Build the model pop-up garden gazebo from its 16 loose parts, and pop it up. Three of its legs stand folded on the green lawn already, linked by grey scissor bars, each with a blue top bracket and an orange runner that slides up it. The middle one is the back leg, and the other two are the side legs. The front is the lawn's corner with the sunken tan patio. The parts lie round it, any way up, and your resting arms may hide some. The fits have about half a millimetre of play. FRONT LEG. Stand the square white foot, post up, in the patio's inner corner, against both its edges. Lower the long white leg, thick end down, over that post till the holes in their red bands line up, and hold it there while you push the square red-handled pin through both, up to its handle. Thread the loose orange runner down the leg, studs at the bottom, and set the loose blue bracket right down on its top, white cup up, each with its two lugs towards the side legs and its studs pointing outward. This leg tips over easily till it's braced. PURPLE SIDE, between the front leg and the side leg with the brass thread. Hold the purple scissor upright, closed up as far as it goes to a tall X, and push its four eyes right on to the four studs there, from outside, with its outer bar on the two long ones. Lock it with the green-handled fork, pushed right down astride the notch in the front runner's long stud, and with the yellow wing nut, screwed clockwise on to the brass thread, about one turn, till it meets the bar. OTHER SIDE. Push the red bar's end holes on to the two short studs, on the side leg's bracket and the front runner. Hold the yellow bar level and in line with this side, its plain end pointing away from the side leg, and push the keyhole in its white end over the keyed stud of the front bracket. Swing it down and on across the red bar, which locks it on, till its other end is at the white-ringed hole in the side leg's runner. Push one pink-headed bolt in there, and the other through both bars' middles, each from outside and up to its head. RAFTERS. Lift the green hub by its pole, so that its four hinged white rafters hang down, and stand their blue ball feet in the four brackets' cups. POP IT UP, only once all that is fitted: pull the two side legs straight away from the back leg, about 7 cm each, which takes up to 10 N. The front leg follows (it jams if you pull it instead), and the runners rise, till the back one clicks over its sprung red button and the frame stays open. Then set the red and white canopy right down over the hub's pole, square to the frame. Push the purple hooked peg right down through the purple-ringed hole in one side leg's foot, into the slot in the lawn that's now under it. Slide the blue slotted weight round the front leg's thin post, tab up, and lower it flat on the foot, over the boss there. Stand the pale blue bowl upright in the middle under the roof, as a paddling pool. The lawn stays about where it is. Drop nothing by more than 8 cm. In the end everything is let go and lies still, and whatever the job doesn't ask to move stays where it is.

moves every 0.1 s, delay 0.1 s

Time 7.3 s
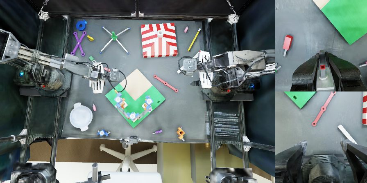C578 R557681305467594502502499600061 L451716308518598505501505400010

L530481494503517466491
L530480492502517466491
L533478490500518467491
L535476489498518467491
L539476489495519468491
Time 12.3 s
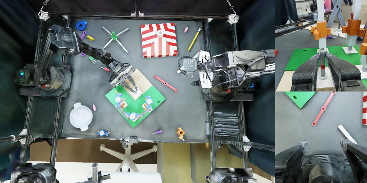C578 R557681305467594502502499600061 L496711294566498425425501434010

L498509500
L499508500
L499508500
L500500500500500500491
hold
hold
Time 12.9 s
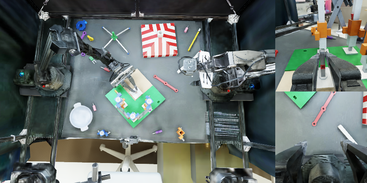C578 R557681305467594502502499600061 L497711294566497425425501434010

hold
L499502498
L499502495
L498502493500500501491
L498502492501500502491
L497503489
L496502487
L496501488
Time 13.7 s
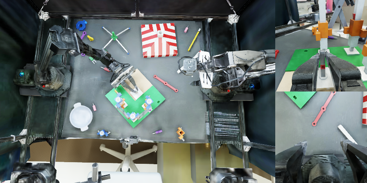C578 R557681305467594502502499600061 L497711293567497426426501433010

L495502488
L494502488
L495501488
L495502488
L495502488
L495502488
L495502488
L493502488
L493501489
L492501489
L492501490
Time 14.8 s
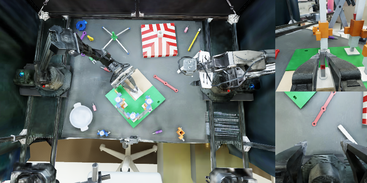C578 R557681305467594502502499600061 L497711293568497427427501432010

L492501491
L493501491
L493501491
L493501491
L494501492
L495501493
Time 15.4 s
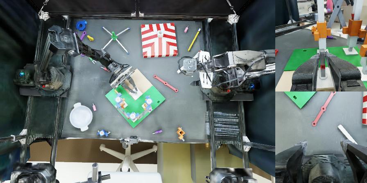C578 R557681305467594502502499600061 L496711292567498426426501433010

L497501495
L498500497
L498501497
L498501497
L499501497
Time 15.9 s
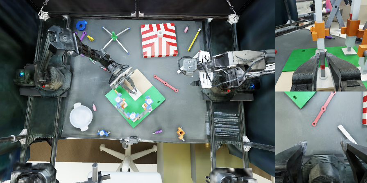C578 R557681305467594502502499600061 L496711292567498426426501433010

L499501498499500501520
L498501498499500501520
L499500498499500500515
L503499503
L503499505
L502499504
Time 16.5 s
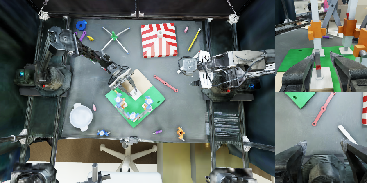C578 R557681305467594502502499600061 L495712290566498425425500434029

L502500503
R492502511500507498479 L496501509
R483504523500513495479 L491501515
R478513531494522497488 L480498524506494504500
R478520533488527502500 L471495531511490507500
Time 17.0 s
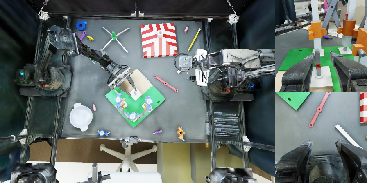C578 R554683309471596504511500599041 L493712292566499425425499434029

R484518522485527512500 L468489528519484510500
R492517509484524518500 L470487523523481512500
R496512499485521523500 L468487518526479513500
R497510498487521525500 L465487515526479513500
R497510500488522526500 L461486517525478512500
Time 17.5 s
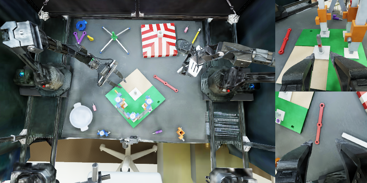C578 R549690316451587497544527586041 L479707302580530449443511418029

R497511499488522526500 L457486520524478512500
R497512500487523525500 L456486521518478512500
R496512500487523525500 L455486521513478512500
R497515502486525521500 L457485520507479513500
R497518502485525518500 L457486518502479515500
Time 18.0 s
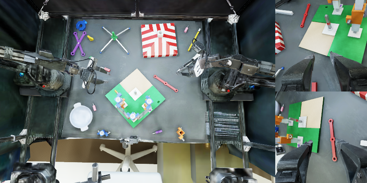C578 R547694317422562506552560560041 L460698309584553488468530410029

R499522503488524510500 L459483511497481518500
R502526505492524502500 L461479505493482520500
R505531508498526490500 L465472497490484523500
R508535508502529482500 L466468492488485526500
R510534507508529476500 L470468491488487527500
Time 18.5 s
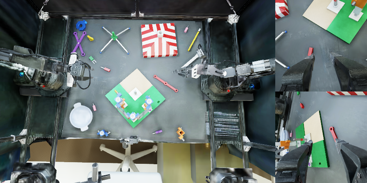C578 R546702319421555528561573531041 L441690312566575504487517402029

R509525506513527475500 L475471491489489526500
R507516506515526478500 L483477493492492522500
R506513504515525479500 L488482495494494518500
R505510502515526481500 L495488498497497510500
R504509502514527482500 L501493501499498505500
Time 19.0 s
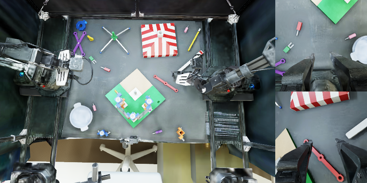C578 R548711321463567564590542508041 L431681308538593499496500400029

R504508501512528484500 L504496502
R504508500510530485500 L505497503
R505507502508532486500 L505497502
R506506503506533486500 L505498503
R505506502504533486500 L504498503
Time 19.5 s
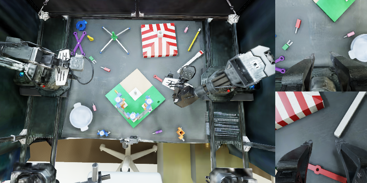C578 R549715321512559580593520470041 L430680308535594498497499400029

R505505501502533486500 L502499502
R505504500501531488500
R504503500500528489500
R503501499499522491500
R501499499498517493500
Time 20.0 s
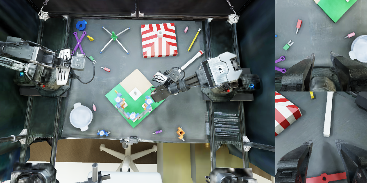C578 R551719320558550565572505431041 L431680309535594498498499400029

R500498500499509496500
R501496500500504499500
R501495500
R500495500
R500495501
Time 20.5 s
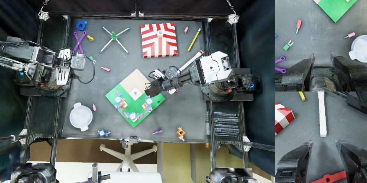C578 R551720320568547557564500423041 L431680309535594499498499400029

R500495501
R500496500
R500496500
R500496500
R500497501
R501498501
hold
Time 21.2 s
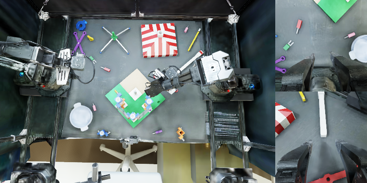C578 R551719320567548557564501423041 L431680309535594499498499400029

hold
hold
hold
R504505503
R509509507500500499500
R515515512
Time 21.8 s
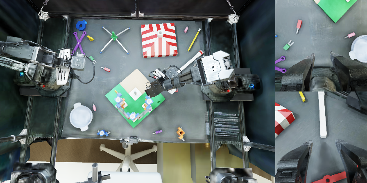C578 R552719321567548557564501424041 L431680309535594499498499400029

R520520516501500499500
R520519516
R517518514
R515515512
R514514511
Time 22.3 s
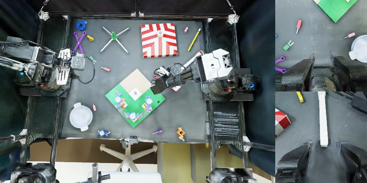C578 R558725326566548557565501424041 L431680309535594499498499400029

R510510507
R507507504
R504505502
R504505501
R504504501
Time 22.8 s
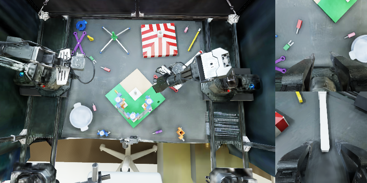C578 R561727328566548558565501424041 L431680309535594499498499400029

R503503501
R502502500
hold
hold
hold
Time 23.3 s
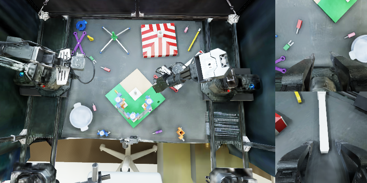C578 R561728328567547557565501424041 L431680309535594499498499400029

R500500500500501500460
R501500500500500499460
R501500500500501499474
R500500500500500500485
R500500500500500500485
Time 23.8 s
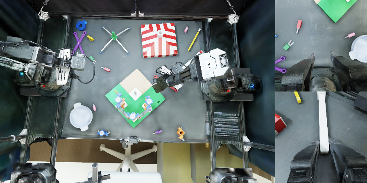C578 R562728329568546557564501424016 L431680309535594499498499400029

R500500500500500500485
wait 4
R499493500
R499485500
R494470496500503505490
R487458493500505510490
R478453488501510518490
R469453484501515524490
R464454481502517528490
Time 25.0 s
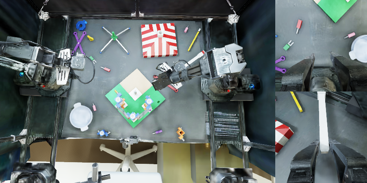C578 R558715326567554552556509418016 L431680309535594499498499400029

R462456481501518529490
R462456480501517529490
R462455480501517530490
R462455480501517530490
R461455480501517530490
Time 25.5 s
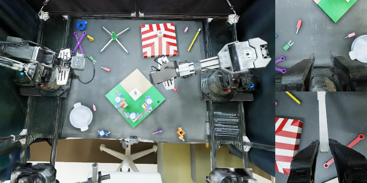C578 R544698318552577537522530407016 L431680309535594499498499400029

R461456479501516529490
R460455477501515529490
R459456475501515530490
R458457475501515530490
R456459474501515530490
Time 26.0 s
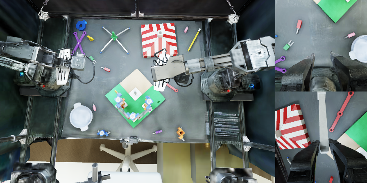C578 R528683310526592530480535409016 L431680309535594499498499400029

R455460473501515530490
R454460473501515531490
R454461474502515530490
R454463473502515530490
R454464473502514530490
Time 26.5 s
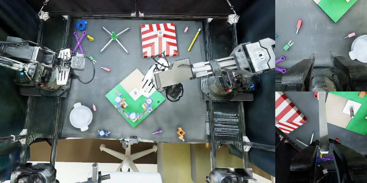C578 R510669301494595531442522422016 L431680309535594499498499400029

R459474474501512527490
R464482477501510523490
R475493484501506516490
R484499488500502510490
R491499492500499506490
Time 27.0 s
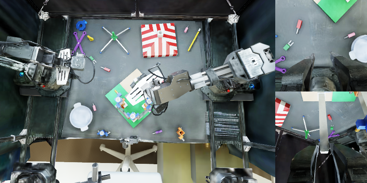C578 R496663294471588537424503435016 L431680309535594499498499400029

R496498494500498503490
R497496494
R498495494
R498495494
R498495494
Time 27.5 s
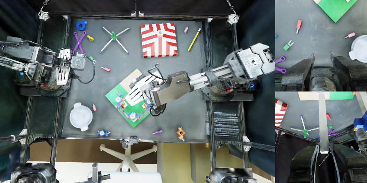C578 R495664293470588538424501435016 L431680309535594499498499400029

R498495496
R498496497
R498496498
R499496499
R499497500
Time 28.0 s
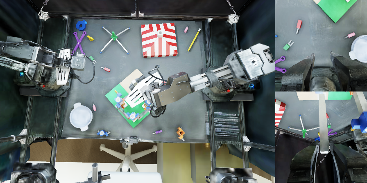C578 R494664292468587537424501434016 L431680309535594499498499400029

R499498499
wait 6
L507507503502503505509
L513515507503505511509
L523527514504508519505
L530534519505509525500
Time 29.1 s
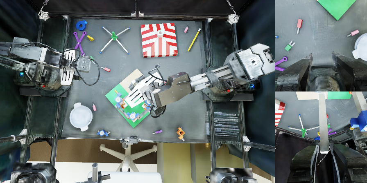C578 R494663292468587537425500434016 L434684310526597500492502400037

L533540522505510528500
L533541522505511528500
L533541523505511528500
L533540523505511528500
L531536522505511526500
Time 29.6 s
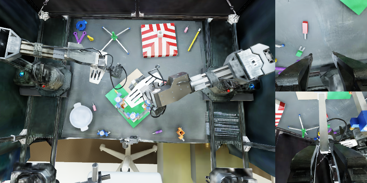C578 R494663292468587537425500434016 L449703319483598508473504404037

L528533521505510523500
L521525516504507518500
L516517513503505513500
L510506508502503507500
L505498504
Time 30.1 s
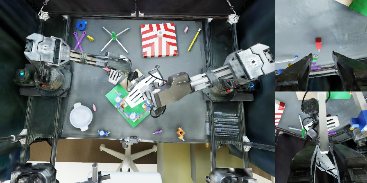C578 R494663292468587537425500434016 L459718326455587518461499408037

L502493502
L501493502
L501492501
L501492501
L501493501
L502494501
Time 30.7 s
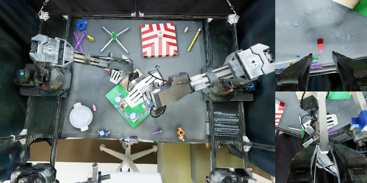C578 R494663292468587537425500434016 L459719326453586520460499408037

L502494500
L501496500
L500498500
hold
hold
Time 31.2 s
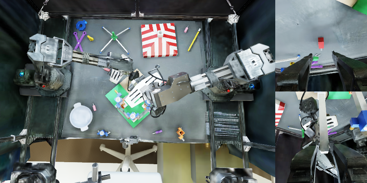C578 R494663292468587537425500434016 L460717326455587519460500408037

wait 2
L496506501500499499500
L492513503
L486522505
L483527507500499500500
L484526507
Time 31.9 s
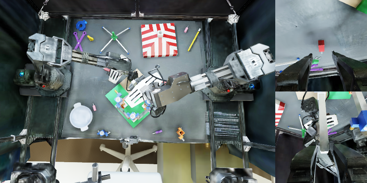C578 R494663292468587537425500434016 L458722327456588519460500408037

L485524506
L487519504
L488516502
L491512502
L492510501500499503500
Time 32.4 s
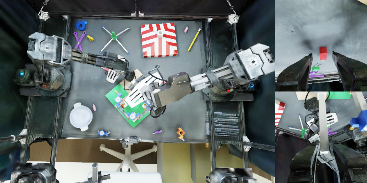C578 R494663292468587537425500434016 L455728329458589519460500408037

L493508500500499503500
L493507500
L493508500
L493508500500499503500
L496506500
L497503499
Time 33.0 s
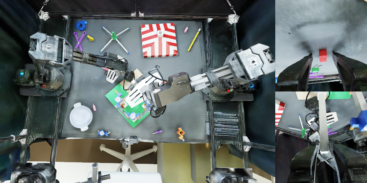C578 R494663292468587537425500434016 L453730330456588519460500408037

L498502500
L498502500500499501462
L498502500500499501463
L499502501500500500476
L500500501500500500487
